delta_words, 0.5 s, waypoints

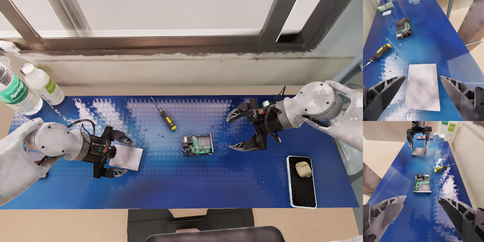R 155 693 238, -71 70 -5, -7 0 100, 78. L -173 751 177, 58 82 1, -18 14 -97, 76. Camera 794, 0 93 37, 100 0 0

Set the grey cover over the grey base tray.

R right 0 open 1 L right 2 down 12 away 5 tipaway 0
